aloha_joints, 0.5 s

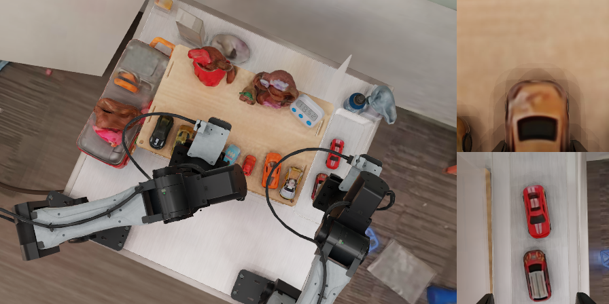R joints -7 68 64 -59 -7 -2, 282 -241 201, 46 8 -88, -2 -100 -10, 38. L joints -54 84 89 -75 -29 -50, 245 30 265, 56 4 -83, 3 -100 -3, 29. Camera 181 -43 1567, 5 2 -100, 38 -93 0
[-0.944, 1.466, 1.556, -1.316, -0.500, -0.879, 0.29, -0.117, 1.195, 1.120, -1.025, -0.126, -0.037, 0.39]

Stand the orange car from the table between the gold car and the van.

[-0.939, 1.463, 1.558, -1.314, -0.488, -0.878, 0.40, -0.117, 1.195, 1.120, -1.025, -0.126, -0.037, 0.38]
